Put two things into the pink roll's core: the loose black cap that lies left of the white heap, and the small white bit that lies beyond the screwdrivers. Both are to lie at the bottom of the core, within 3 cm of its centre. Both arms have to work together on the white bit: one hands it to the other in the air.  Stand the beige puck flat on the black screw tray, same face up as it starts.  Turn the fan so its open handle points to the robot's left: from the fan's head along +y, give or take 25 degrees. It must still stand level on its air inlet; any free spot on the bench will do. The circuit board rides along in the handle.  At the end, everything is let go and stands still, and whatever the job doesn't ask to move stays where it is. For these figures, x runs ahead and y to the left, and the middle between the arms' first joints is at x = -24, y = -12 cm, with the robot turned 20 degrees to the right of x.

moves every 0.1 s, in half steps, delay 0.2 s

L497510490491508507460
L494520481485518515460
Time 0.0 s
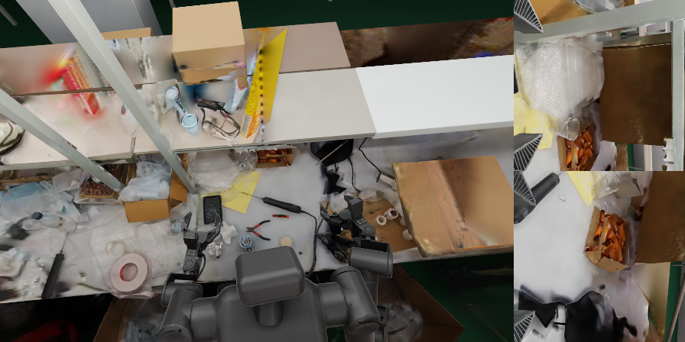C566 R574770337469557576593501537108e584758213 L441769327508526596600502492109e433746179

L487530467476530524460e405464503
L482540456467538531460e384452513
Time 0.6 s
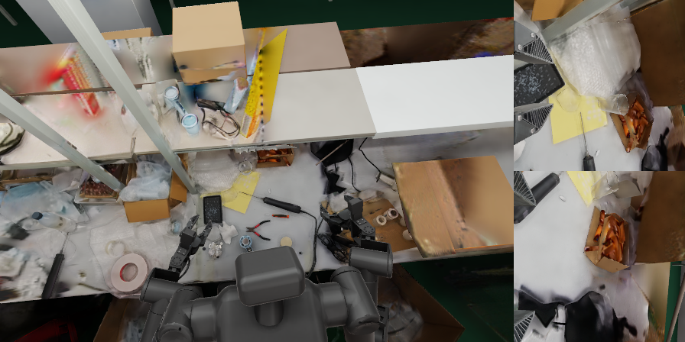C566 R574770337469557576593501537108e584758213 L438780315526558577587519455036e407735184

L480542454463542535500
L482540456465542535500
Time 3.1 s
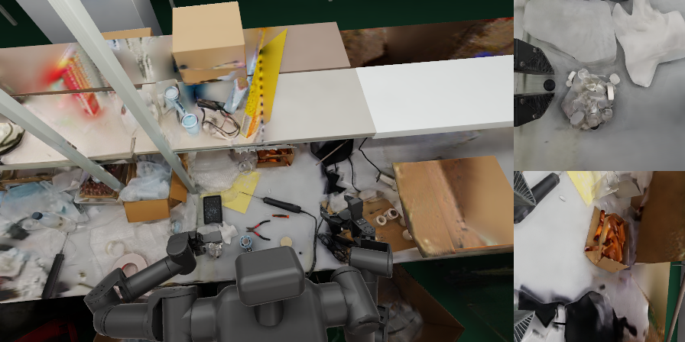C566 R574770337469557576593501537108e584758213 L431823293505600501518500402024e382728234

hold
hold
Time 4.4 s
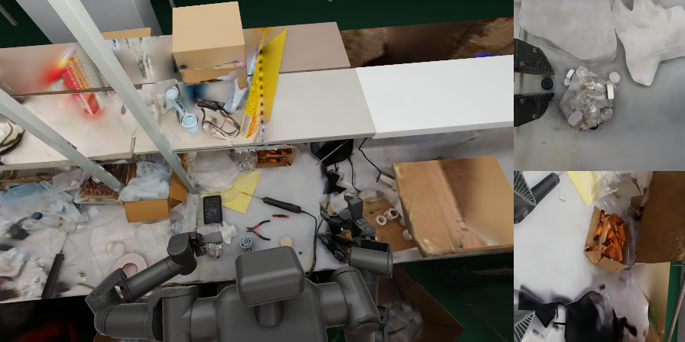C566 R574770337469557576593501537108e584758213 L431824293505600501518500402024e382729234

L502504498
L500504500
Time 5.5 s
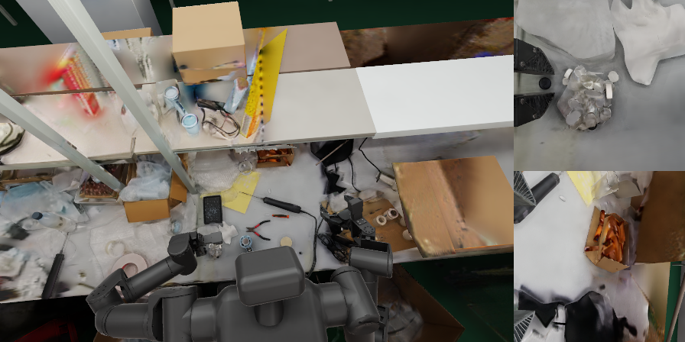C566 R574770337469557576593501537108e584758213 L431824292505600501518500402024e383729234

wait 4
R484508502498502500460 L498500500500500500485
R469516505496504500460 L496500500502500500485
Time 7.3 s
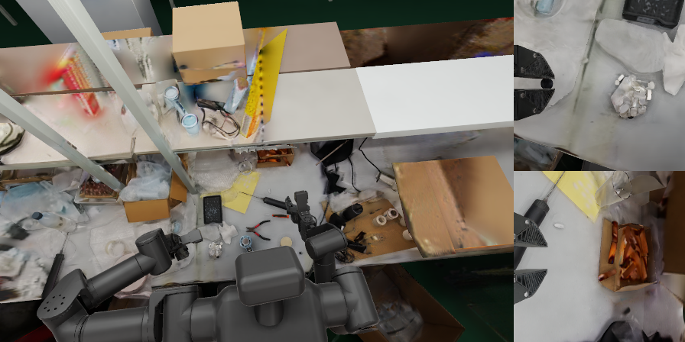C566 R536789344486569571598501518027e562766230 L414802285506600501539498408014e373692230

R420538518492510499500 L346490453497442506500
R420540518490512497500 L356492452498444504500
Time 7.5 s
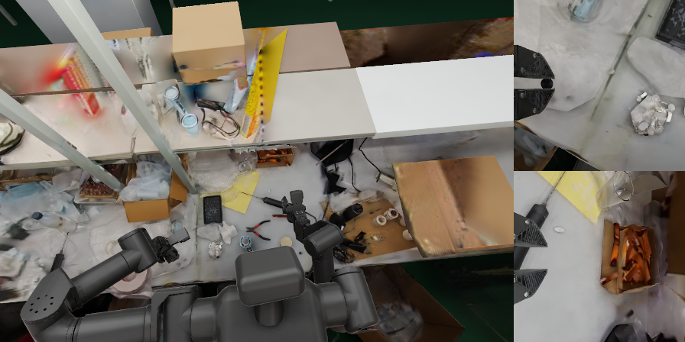C566 R529792345490571570599501513027e561767234 L398800281504600503560500420014e375675229

R420544518486514497500 L352492454500442504500
R433550530476506498500 L362498455500448502500
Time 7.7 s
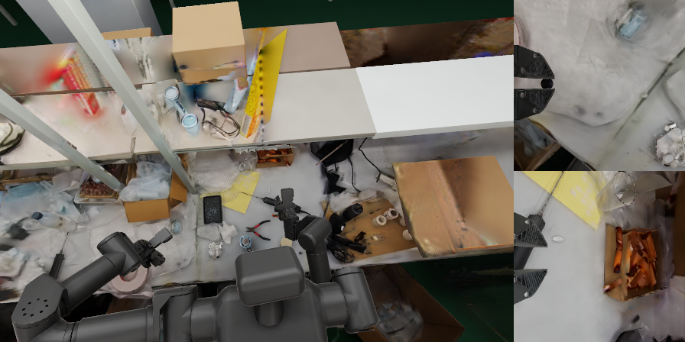C566 R522796347494573568600501508027e560767239 L384799276503600502574499433014e377668226

R444554537468500497500 L368504451500454502500
R476540546470500497500 L388518455500474502500
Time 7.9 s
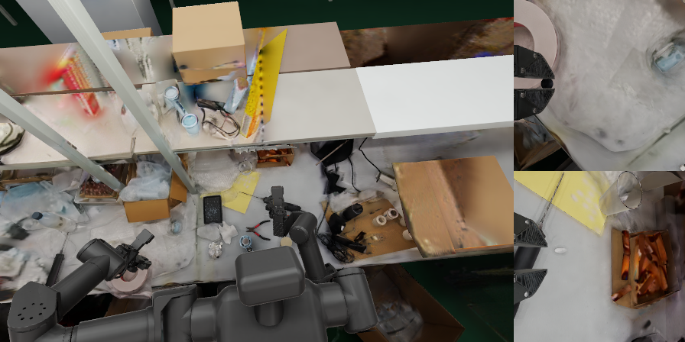C566 R514802348496579561600501505027e558766248 L370798272502600503585500448014e378665223

R490532541472500497500 L402528456500492502500
R503522532480500498500 L435530466
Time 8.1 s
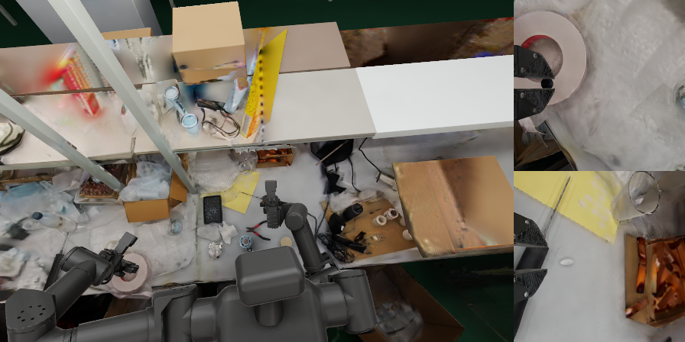C566 R511806352497586552600501505027e557764258 L358799268501600504591500458014e378666222

R502514524488500499500 L457524470
R501506512494500499500e513488529 L481514486
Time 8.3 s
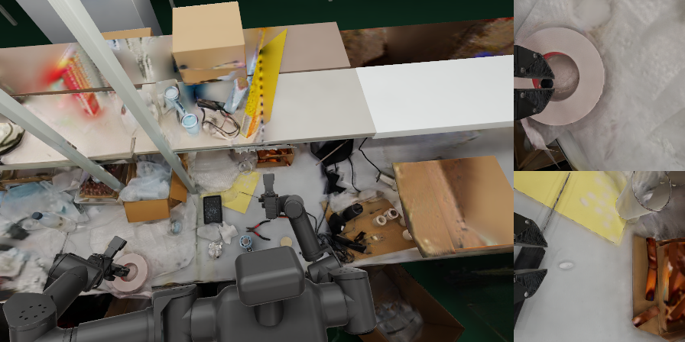C566 R511809355497590545600500505027e556762265 L351802265501600504591501458014e377667222

R499502506e515494515 L493508491
R504500502 L502504496
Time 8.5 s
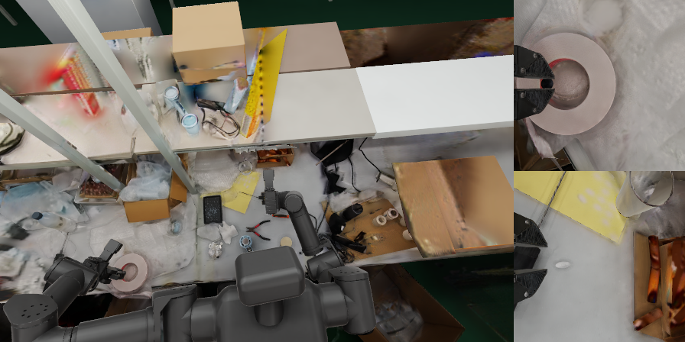C566 R511810356497590542600501505027e556761268 L349803264501600504591501458014e377668222

L502504496
L502504496
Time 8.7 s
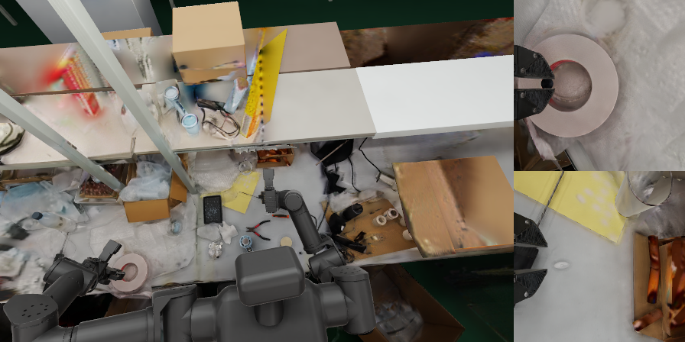C566 R511810356498591542600500505027e558761269 L348803264501600504591501458014e377669222

L500504496
hold
hold
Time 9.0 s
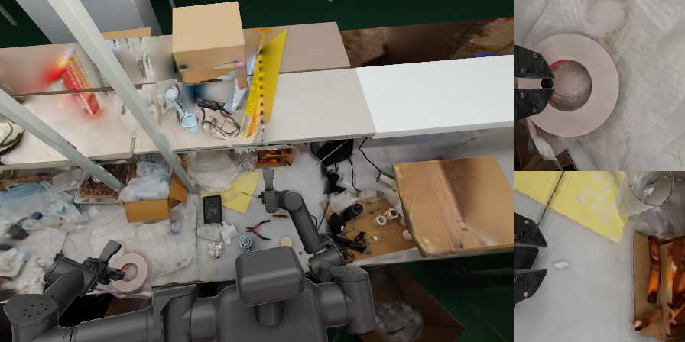C566 R511810356498591542600500505027e558761270 L349804263501600504591500458014e377669222

hold
hold
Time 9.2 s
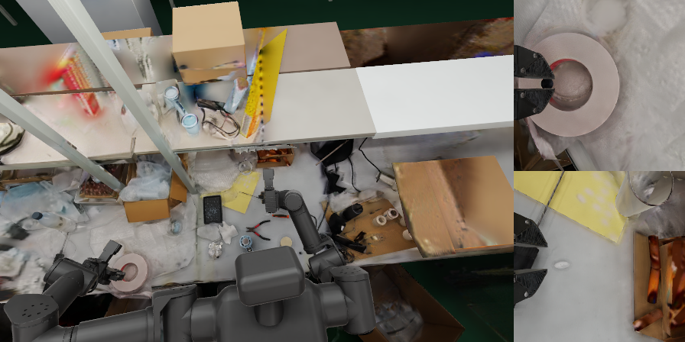C566 R511810356498591542600500505027e558761270 L349804263501600503591500458014e377669222

R501510510 L500516500
R504520522 L502532498
R507530533 L504548498
R507534537e534480541 L500556498
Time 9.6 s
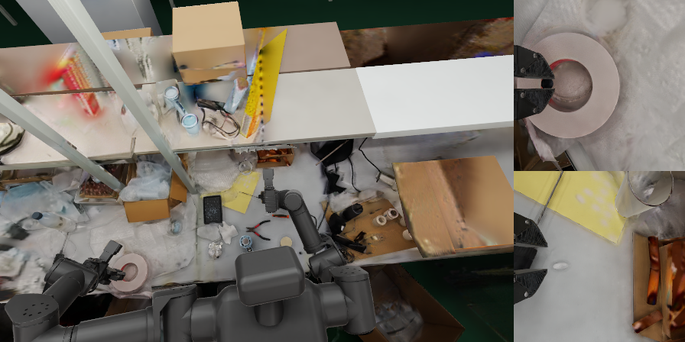C566 R511812358497591542600501505027e558760271 L349807263501600503591500458014e376672223

R505540535e536476544 L500554498
R511544535 L500546498
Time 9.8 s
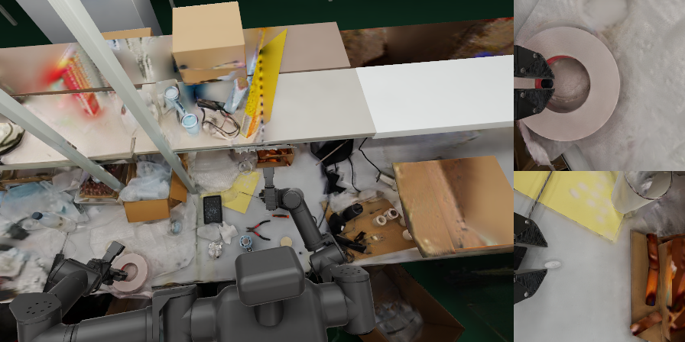C566 R511814361497591542600501505027e560759273 L349811263501600503591500458014e375675223

R504536524 L500530500
R501524514 L500520500
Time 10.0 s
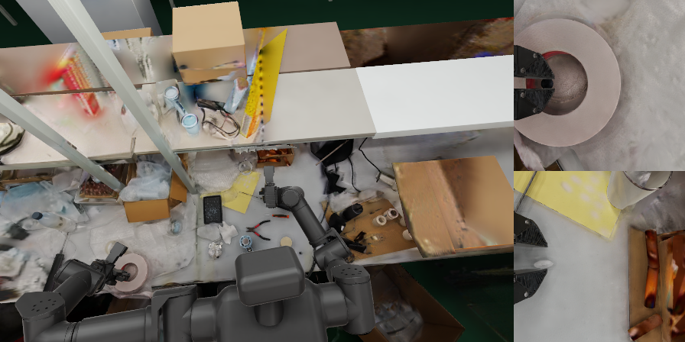C566 R511819364497591542600501505027e563757277 L349816263501600503591500458014e374679224

R501516508e516488518 L498510500
R500512502e521488516 L498504500
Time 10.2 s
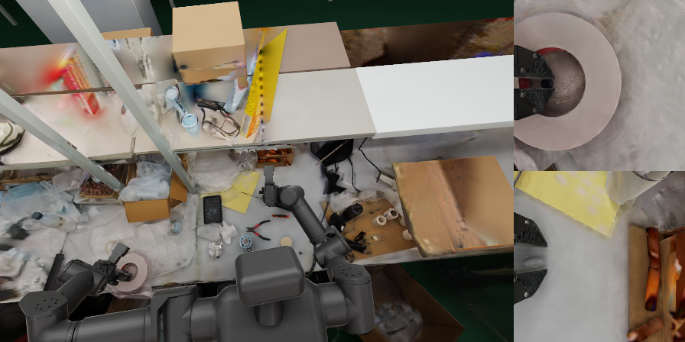C566 R512822366497591542600500505027e563756279 L349819263501600503591500458014e374682224

R506510503
R502508500
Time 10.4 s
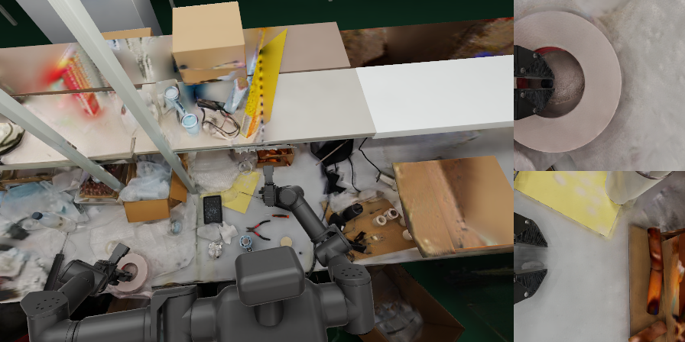C566 R511823367497591542600501505027e564755280 L349820263501600503591500458014e374682225

R502506502
R502504500e507496507
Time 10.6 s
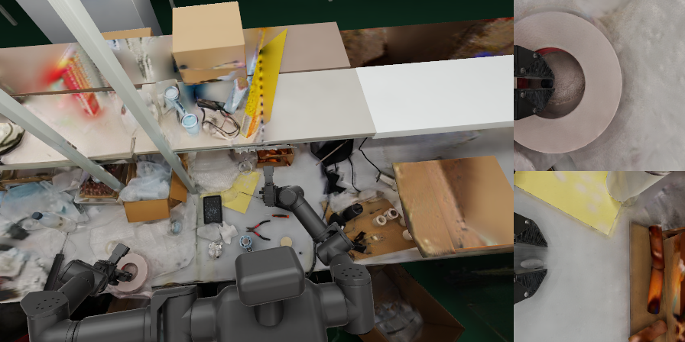C566 R511824367497591542600500505027e566754281 L349820263501600503591500458014e374682225

R502504498e508496505
R504504498
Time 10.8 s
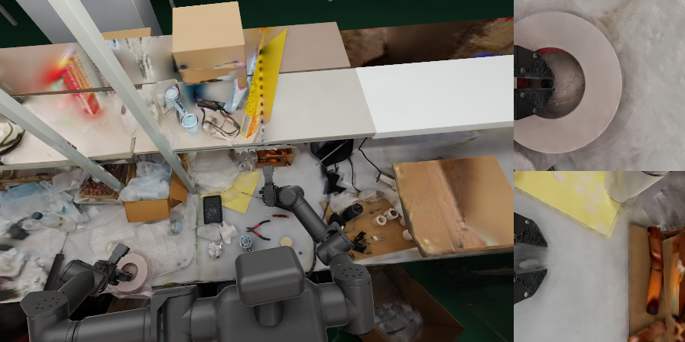C566 R511824367497590542600501505027e566754281 L349820263501600503591500458014e374682225

R502504498
R502504498
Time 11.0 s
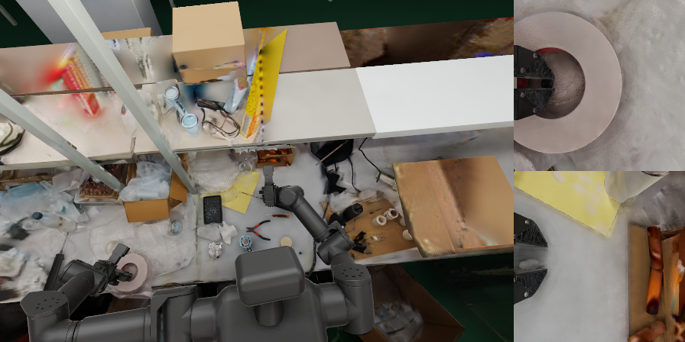C566 R511824367497590542600500506027e567754282 L349820263501600503591500458014e374682225

R502504498
R502504498
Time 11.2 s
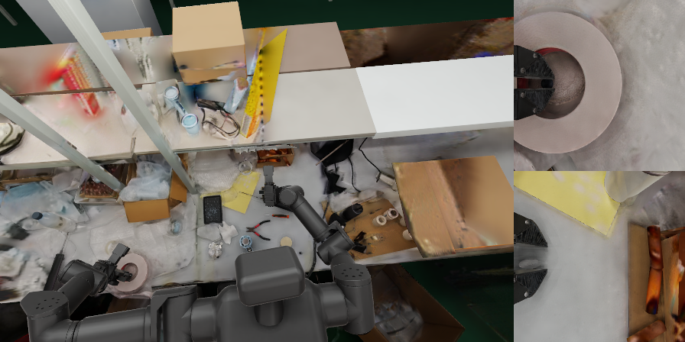C566 R511824367497590543600500505027e566754282 L349820263501600503591500458014e374682225

R502502498498500500479 L500500500500500500514
R502500496498500500479 L500500500500500500507
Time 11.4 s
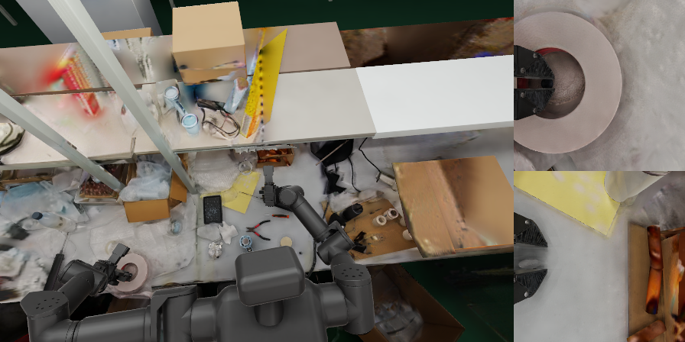C566 R511824367497590543600500505027e566754282 L349820263501600503591500458014e374682225

R500500496500500500484 L500472500
L500442500
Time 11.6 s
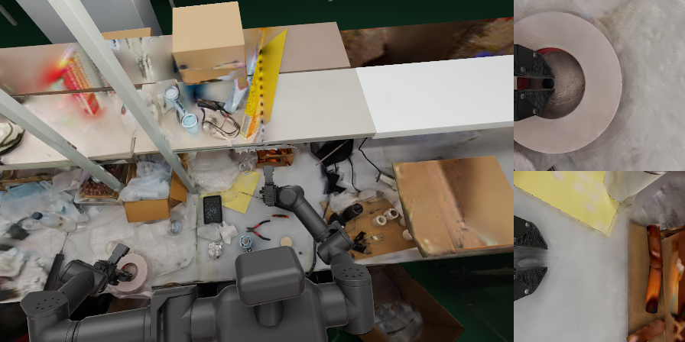C566 R512824367498591542600500505010e567754282 L349820263501600503591500458021e374682225

R500484498e519490512 L503398506
R500468498e521486516 L513372515
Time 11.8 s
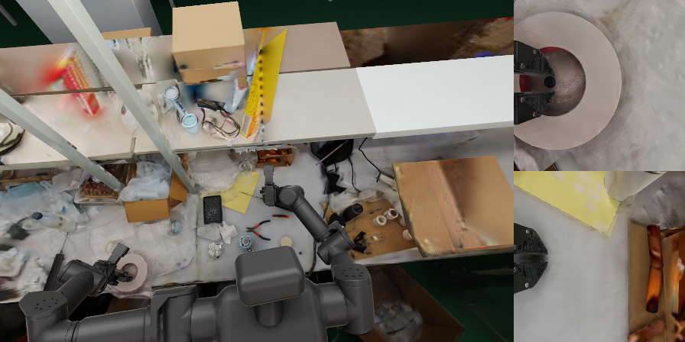C566 R512824367498591542600500505010e567754282 L349817262502600503591500458021e374679224

R499436506 L546390541511498489500
R491414505 L583424560518494478500
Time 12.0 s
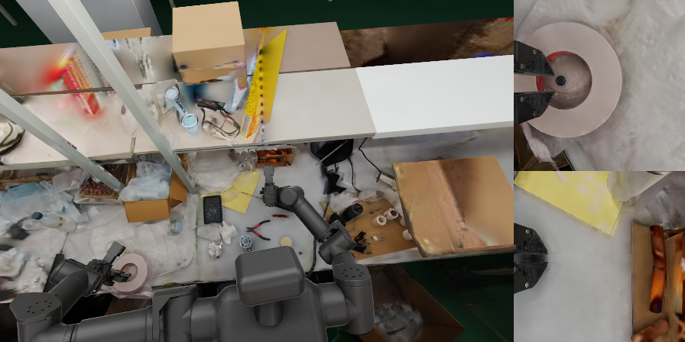C566 R512823366498591541600500505010e568753282 L350806262502600502591499458021e376671223

R476416502503498508490 L610456571523494472500
R462428496507498515490 L613470575523494472500
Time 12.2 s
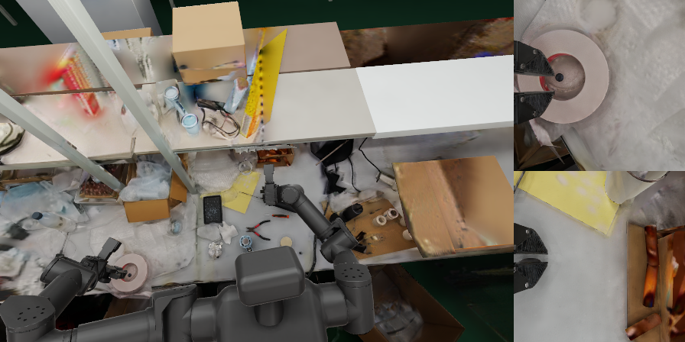C566 R512815365499591541600499505010e569752284 L358795268510599509592495460021e379663220

R455446490510498525490 L619480576523494470500
R451462485511498535490e543510472 L619480578523494470500
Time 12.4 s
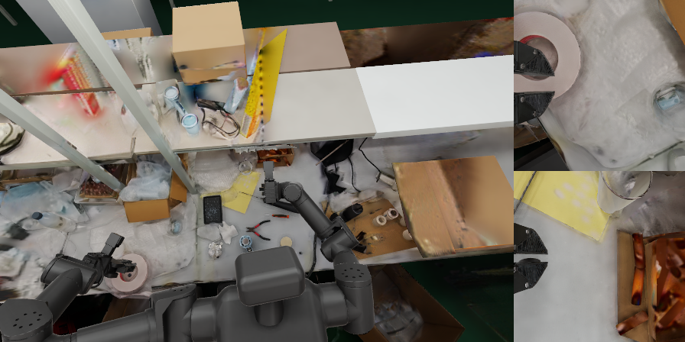C566 R510809365496591542600502506010e570752283 L367792274516598515592490461021e380661219

R450470479510498539490e546514464 L623480576523494470500
R444472475512496537490 L623480576523494470500e492520503
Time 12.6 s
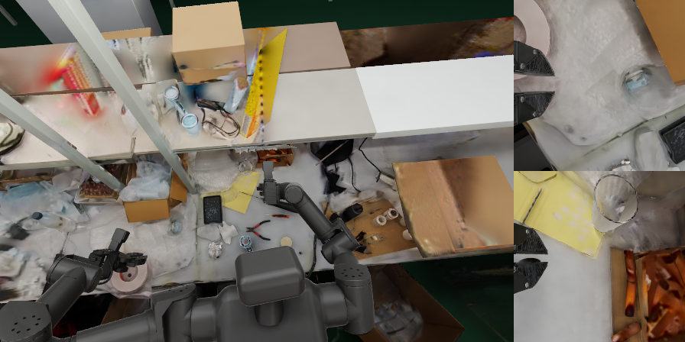C566 R504804364486588545599513507010e572753281 L378790281526594523591484462021e380662218

R436472472512496539490 L623480576523494468500e489526509
R438472472510498539490 L621480574523494470500
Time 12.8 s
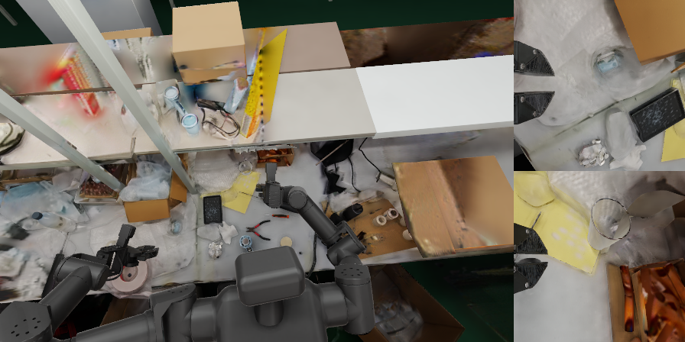C566 R497801362470582549595529509010e576755276 L394788291537587533590476463021e379665217

R440472472510498537490 L622480572523494470500
R438472472510496537490 L624480572523494468500
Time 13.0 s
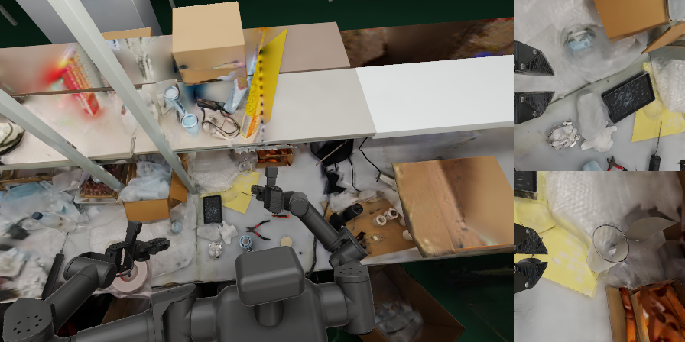C566 R491798360458574552590542511010e578758271 L405786299545579541588470463021e377669218

R438472472510496539490 L623480574521494468500
R438470472510498539490 L623478574521494470500
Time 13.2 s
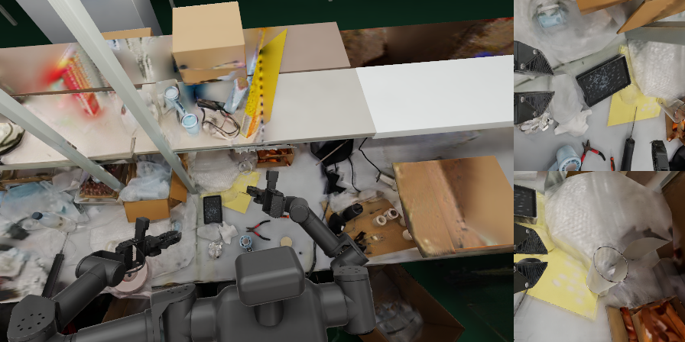C566 R484795357448566555583553515010e579760266 L417784306552570549585463462021e376674220

R444476473509498533490 L621480576528492464500
R448478475507498529490 L621484574530492459500
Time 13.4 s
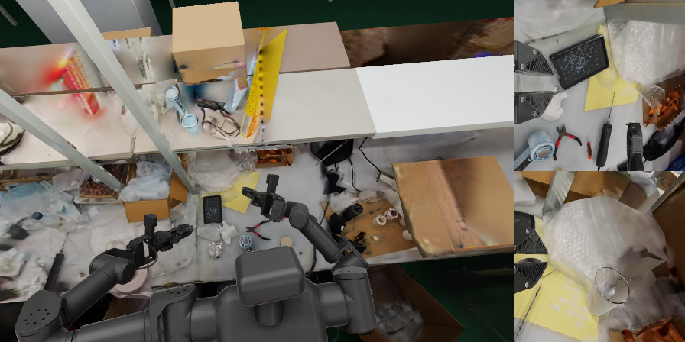C566 R480793356441558556577561517010e579761263 L427783312556563553583459462020e374680221

R464484482504498520490 L616508571517496473500
R475488488503498514490e505500494 L609520577503498492500
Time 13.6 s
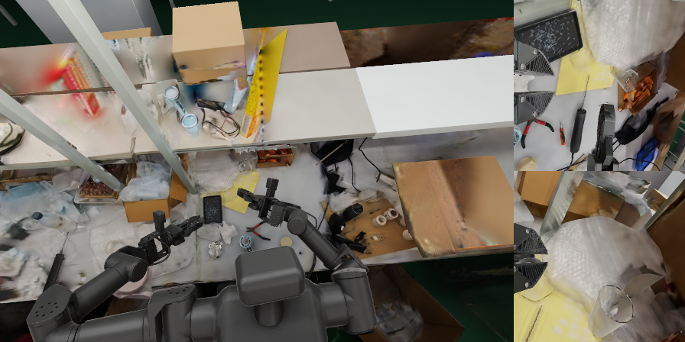C566 R475790354435549558570569520010e578762259 L439780320562549561578453459020e373690225

R488492495501500508490e510496505 L591518579
R496496498 L573520573
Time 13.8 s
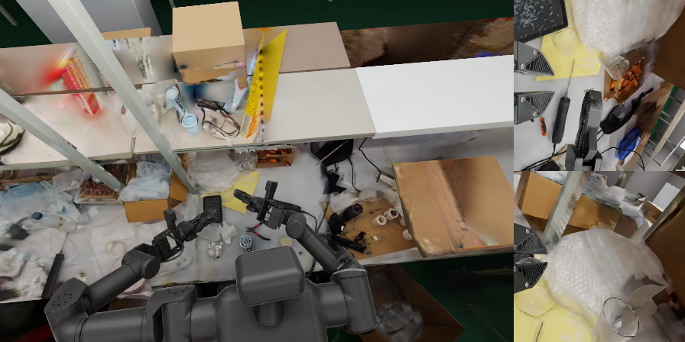C566 R472789352431544558565573521010e578763257 L450783327564543564575449459020e374701229

R498496500 L547522553
R498494502 L533512537
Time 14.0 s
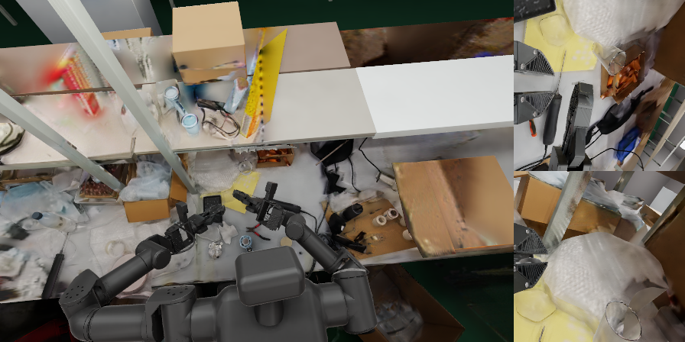C566 R471789351431543558563575521010e578763257 L460786336564543564575449459020e376713235

R498494502 L512504521e512526505
R498496502 L505498509e506514497
